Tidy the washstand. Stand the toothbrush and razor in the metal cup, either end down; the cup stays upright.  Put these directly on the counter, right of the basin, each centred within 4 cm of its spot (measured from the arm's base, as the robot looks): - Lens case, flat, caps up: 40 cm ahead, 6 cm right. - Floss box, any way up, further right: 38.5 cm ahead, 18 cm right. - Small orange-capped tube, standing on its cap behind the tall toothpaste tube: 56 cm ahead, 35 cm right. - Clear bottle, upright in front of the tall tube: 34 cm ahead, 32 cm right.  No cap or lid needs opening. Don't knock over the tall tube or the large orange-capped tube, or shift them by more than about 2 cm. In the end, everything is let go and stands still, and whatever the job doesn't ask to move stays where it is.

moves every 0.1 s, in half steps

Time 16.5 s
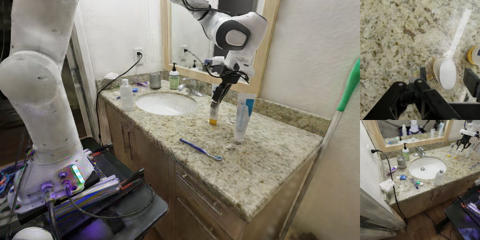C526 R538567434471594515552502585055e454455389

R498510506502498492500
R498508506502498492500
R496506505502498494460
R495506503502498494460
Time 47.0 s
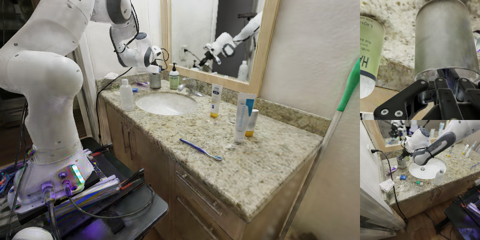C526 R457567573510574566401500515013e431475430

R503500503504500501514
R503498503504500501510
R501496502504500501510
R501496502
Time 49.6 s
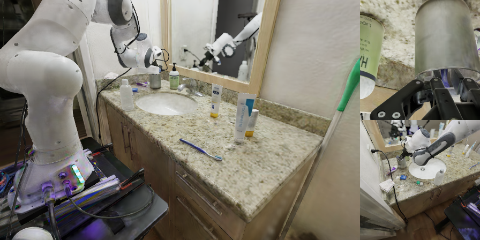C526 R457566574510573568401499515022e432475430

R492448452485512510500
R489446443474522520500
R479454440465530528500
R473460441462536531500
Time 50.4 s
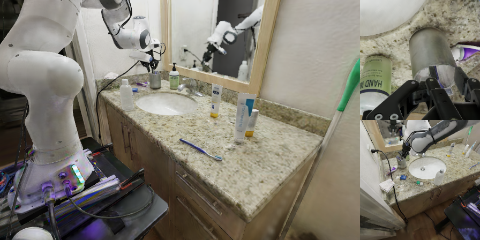C526 R451559561506591542410486542034e426465424

R438514469466546526511
R431518471466548524507
R428522474469550523513
R429526480469552521507
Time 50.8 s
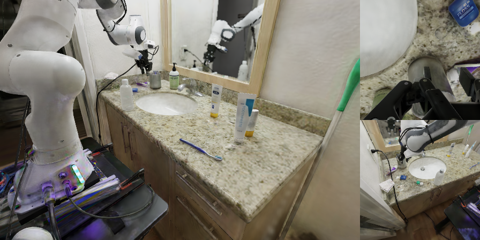C526 R442562555504597526423486563048e422466426

R433530486472554517513
R434532492473554515507
R437534497475556514516
R439534502478558513511
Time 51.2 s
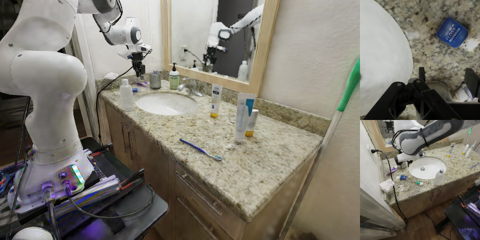C526 R433568551502599512443491582061e418469429

R444534509481558509517
R445534512483560508510
R450538515486558506514
R456538517488552507507
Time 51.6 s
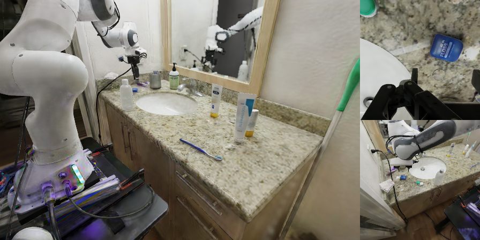C526 R427574552502600505467496594078e415475434

R464534517490544506506
R473530515493536504500
R478524513495528505500
R481520509495522505500
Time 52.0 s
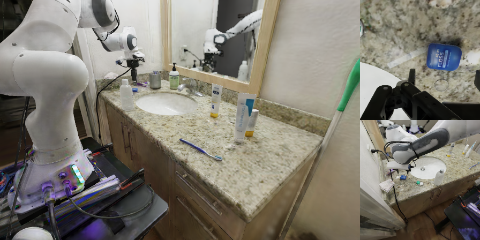C526 R424580553502600502482498598080e413479437

R481514507495518505500
R482512505495518505500
R480512505495516505500
R480512505495516503500
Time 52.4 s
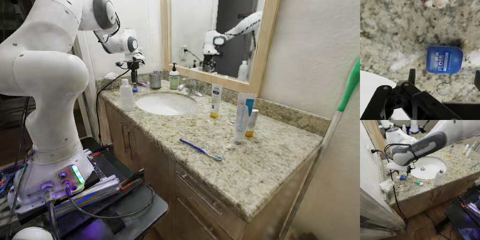C526 R425583553502600502488499599080e413482438

R480508505495514503500
R480502505497510503500
R480498505497508503500
R482494505497508503500
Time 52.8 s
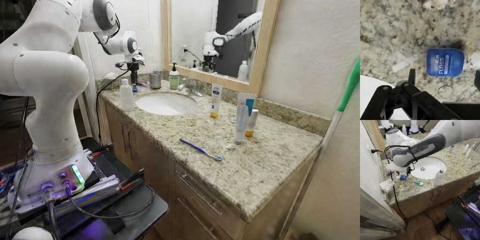C526 R424584553502600501491499600080e413482438

R482494505497506503500
R482494503497506503500
R482494503497506503500
R482496503497506503500
R482496503497506503500
R482496503497506503500
R482496503497506503500
R482494503497506503500
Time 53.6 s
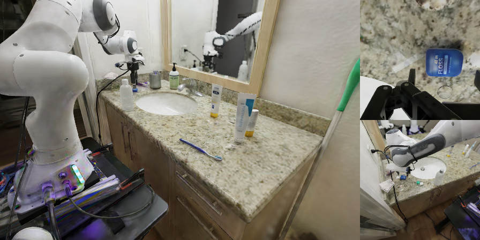C526 R424584553502600501491499600080e413483438

R484496504497504503500
R489496503
R494498500
hold
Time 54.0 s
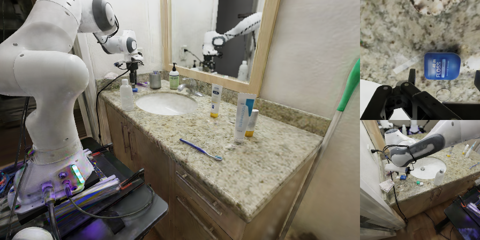C526 R422584554501600501492499600080e412483439

hold
R498510499498496501500
R498520499498490501500
R498526501499486502500
R499526502499484502500
R498522506501488502500
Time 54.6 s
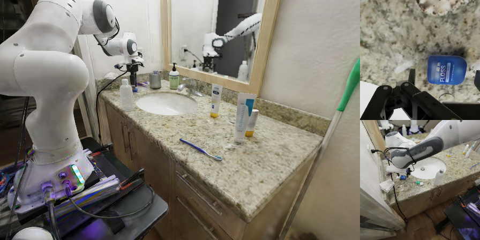C526 R422587553501600499489501599080e412485439

R500518508502490501500
R499518510504492501500
R499514510504494501500
R499514510504494501500
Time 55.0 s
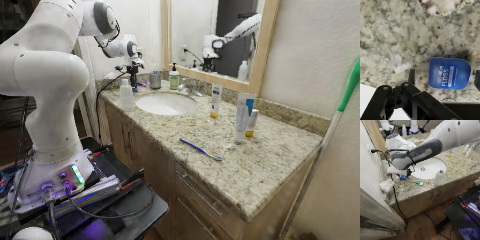C526 R422590552501600498488502599080e412486440

R499512512504494501500
R499508512504494501500
R499506512504494501500
R499504512506494502500
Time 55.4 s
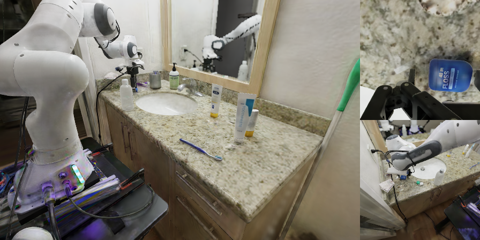C526 R422591552501600498488502599080e412487440

R499502512506494502500
R499500510504494501460
R500500508504494501460
R500500508504494501460
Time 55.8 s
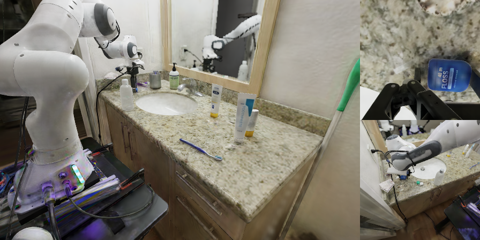C526 R422591553501600499488502599064e412487440

R500502508504494501460
R498504506503494503460
R499506504501494502460
R499506504501494502460
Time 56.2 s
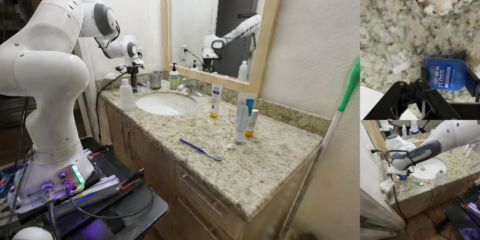C526 R422590553501600499487501599053e412487440

R499506504501494502460
R499506504
R499506504
R499506504
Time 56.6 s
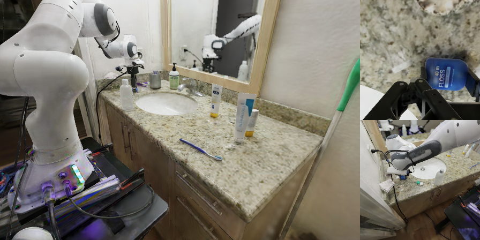C526 R422590553501600499486501599053e412487440

R499506504
R499506502
R499506502
R499506502
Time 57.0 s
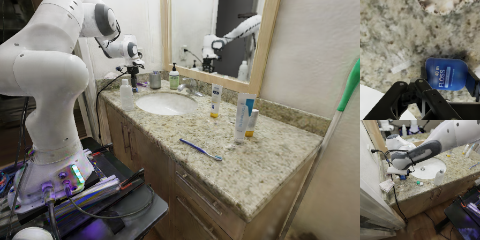C526 R422590553500600499485501599053e412487440

R499506502
R499506502
R499506502
R499506502
R499506502
R505466489502496501490
R510428478502492501490
R518424457502490501490
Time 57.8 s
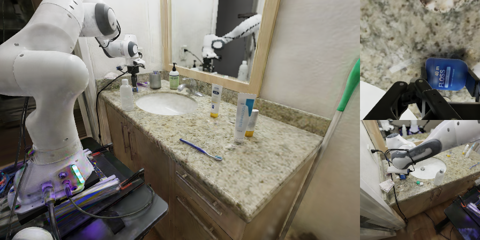C526 R423588554500600500482500598053e413486440

R524426436500492500490
R525440416498492499490
R524452405498492499490
R527464393498492499490
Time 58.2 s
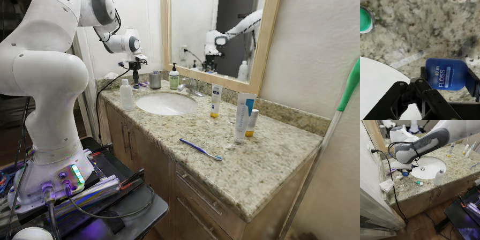C526 R428582548500600500478500598053e414477435

R530470382498492499490
R532472376501492498490
R534472370501490498490
R532472368501490498490
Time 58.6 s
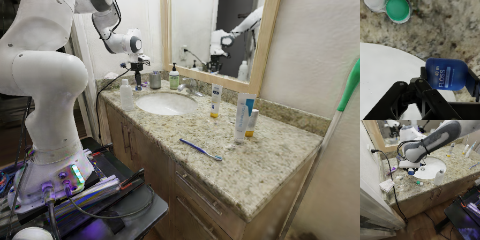C526 R434582535499600500474500597053e416467428

R532472368501490498490
R534472368501490498490
R534474370501488498490
R533474372501488498490
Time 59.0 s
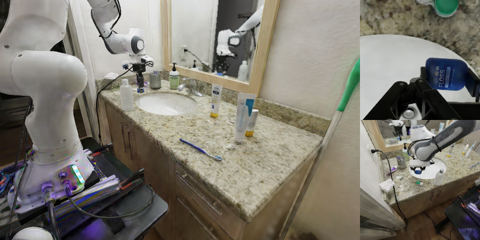C526 R440581522499600500469500595053e418459420

R535476373501488498490
R534476375501488496490
R536476375501490496490
R536476375501490496490
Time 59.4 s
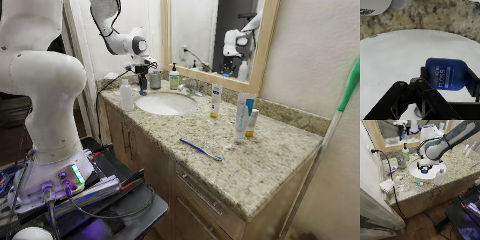C526 R445581510498600500465500594053e419453413

R538476376501488496490
R540476378501488496490
R539478380501488496490
R539478380501488496490
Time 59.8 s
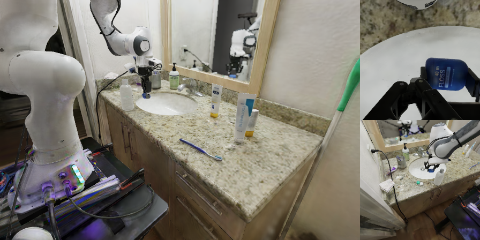C526 R453580494498600499460500591053e420448404

R539480382501488496490
R541480383503488497490
R540480384503488497490
R539480386503488497490
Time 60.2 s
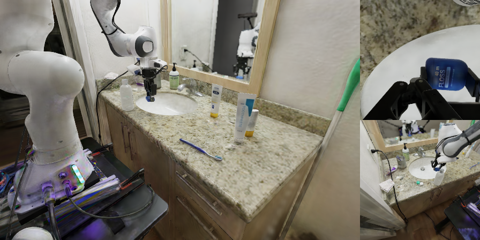C526 R461580481498600499455500589053e421444396

R538480386501488496490
R537482388501488496490
R538482390501488496490
R540482391501488496490
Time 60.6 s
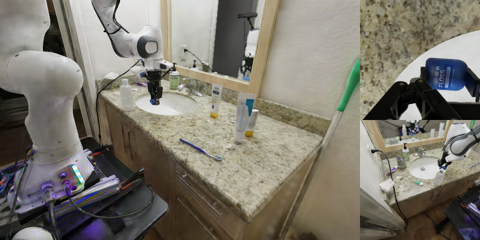C526 R469580468498600499451500587053e421442389

R540482391503488497490
R540484393503488497490
R539484395503486497490
R539486397501486496490
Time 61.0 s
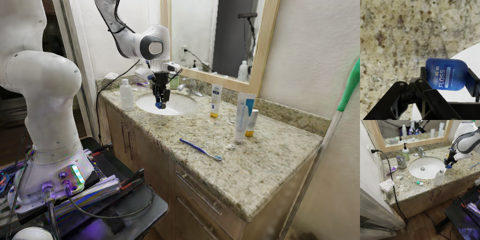C526 R477579455498600499446499584053e422440383

R536486398501486496490
R538486400501488496490
R538486400503488497490
R537488402503488497490
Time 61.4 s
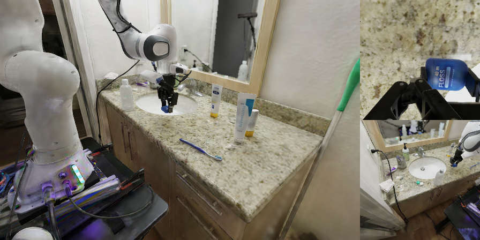C526 R486579443498600499442500581053e422440378

R539488405503486497490
R539488405501486496490
R538488409501486496490
R538490409501488496490
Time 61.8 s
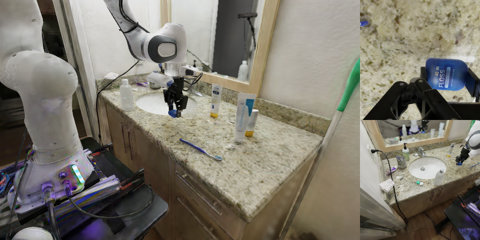C526 R495578430499600499437500578053e423439375

R537492411502488499490
R536492413502490499490
R536498413502488499490
R538502415502488499490
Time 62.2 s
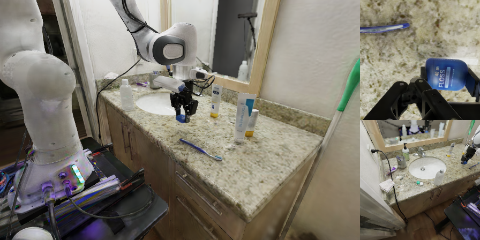C526 R504578417499600500434500575053e424439373

R536506423501488498490
R524506444501492498490
R517520461501492498490
R511530474501490498490
